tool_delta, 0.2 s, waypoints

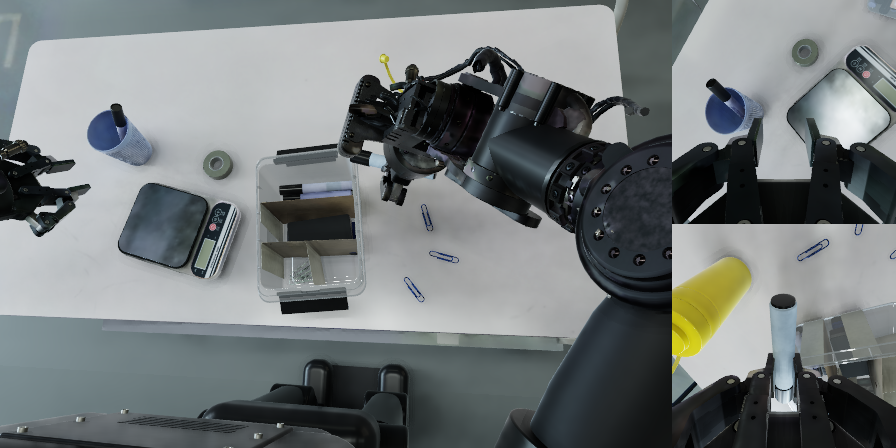R -29 671 264, -27 94 23, -31 14 -94, 18. L -487 614 248, 25 86 45, 50 29 -82, 38. Camera 851, -16 95 25, 99 16 0

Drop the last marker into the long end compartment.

R475509511498497492482 L500500500500500500501
